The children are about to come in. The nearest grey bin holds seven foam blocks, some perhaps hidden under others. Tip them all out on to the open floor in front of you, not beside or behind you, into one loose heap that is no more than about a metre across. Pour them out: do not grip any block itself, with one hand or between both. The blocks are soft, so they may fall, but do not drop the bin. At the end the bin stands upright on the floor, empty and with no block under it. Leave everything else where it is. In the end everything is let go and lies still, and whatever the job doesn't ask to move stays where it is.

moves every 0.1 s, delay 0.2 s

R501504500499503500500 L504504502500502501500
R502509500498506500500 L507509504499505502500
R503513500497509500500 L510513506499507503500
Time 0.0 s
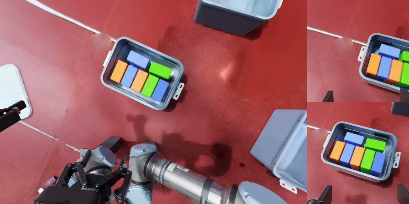C594 R462597214503587549599503488088 L395596248504587548599501489088

R504516501496510500500 L512517507498509504500
R504517501496511500500 L513518507498509504500
R504518502496512500500 L514519508498510504500
R504519502496512501500 L514519508499510504500
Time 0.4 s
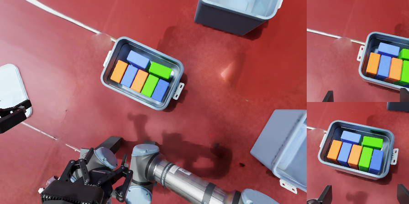C594 R463600214507588546598503480088 L398599250505588547599504483088

R504520503496512501500 L514519509499510504500
R504520503496512501500 L514519509499510505500
R504520504496512501500 L514519509499510505500
R503516503496509501500 L511515507499508504500
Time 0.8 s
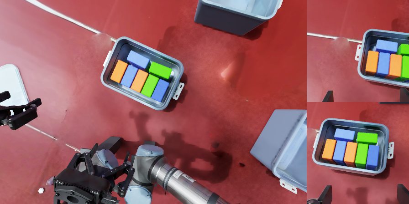C594 R464605215511590542596503471088 L401603252506589546597507475088

R503516504496509501500 L511515507499508503500
R503517504496509501500 L511515508498508503500
R503518505496510501500 L512517509498508503500
R504520505496510502500 L512518509498509504500
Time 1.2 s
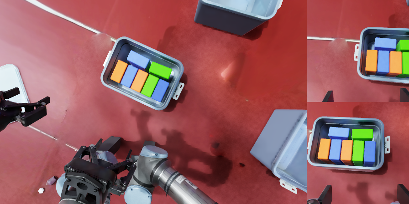C594 R465608215513591539593502463088 L404606253506589545595510469088

R504521505496511502500 L513519510498509504500
R504518504497509502500 L511516508499508503500
R504518504497509502500 L511516509499508503500
R504518505497509502500 L510516509499508503500
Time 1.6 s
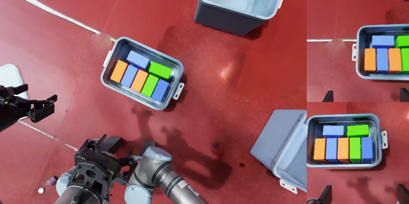C594 R466614216515593534589502455088 L407611256506590543591512461088

R504520505497510502500 L511517510498508503500
R504521506496510502500 L511518511498509503500
R504522506496510502500 L512519511498509503500
R504520506496509502500 L511517510498508503500
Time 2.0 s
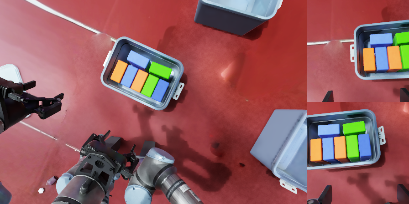C594 R467618217516594531585503448088 L410615258507591542588514455088

R504520506497509502500 L510518511498508502500
R504520506497509503500 L510518511498508502500
R505521506497509503500 L510518512498508502500
R505521506496510503500 L510519512498508502500
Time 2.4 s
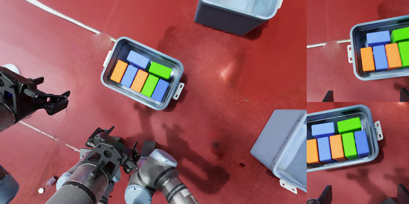C594 R468623219517595527581502441088 L412619260508591540585515449088

R505522506496510503500 L510519513498509503500
R505522506496510503500 L510519513498509503500
R503517505497507503500 L507515510498507502500
R503517505498507503500 L507515510498507502500
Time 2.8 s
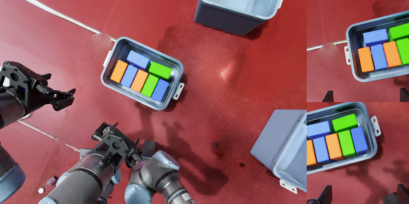C594 R469628220516596522576503435088 L415623263509592538581516443088

R503517505498507503500 L507516510498506502500
R504518505498508503500 L507517512498507502500
R504520505497508503500 L508518513498507502500
R504521506497509503500 L508519513497508502500
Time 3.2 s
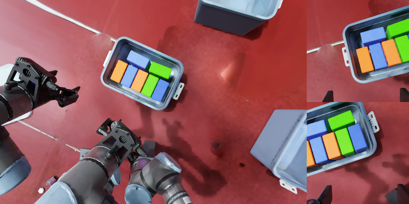C594 R470632221515597520572503430088 L417627266509593536577516438088

R504521506497509503500 L508519514497508502500
R504519505497508503500 L507516512498507502500
R504519505497508503500 L507516513498507502500
R504519505498507503500 L507516513498507501500
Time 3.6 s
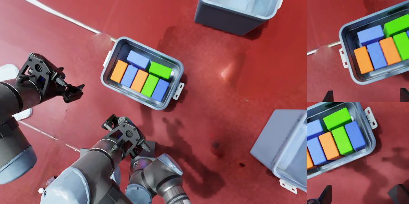C594 R471637223514598516566503425088 L419632269510594533573516433088

R504520505498508504500 L507517514498507501500
R504520505498508504500 L507518514498508501500
R504521506498508504500 L507518515498508502500
R504521506497508504500 L507518515498508502500
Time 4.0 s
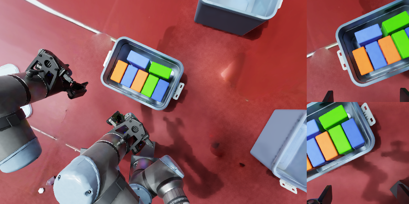C594 R472641224512598514562503421088 L420636272511595531569515429088

R504521506497508504500 L507518515498508502500
R504521505497508503500 L507518515498508502500
R504521505498508503500 L507518515498508501500
R504521505498508503500 L507518516498508501500
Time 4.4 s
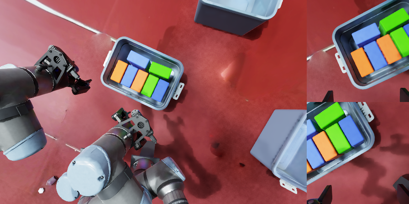C594 R473646225509599511556504417088 L422640275511595528563515424088

R504521505498508504500 L507518516497508501500
R504521505498508504500 L507518516497508501500
R504521505498508504500 L507518516498507501500
R504521505498508504500 L507519515498507502500
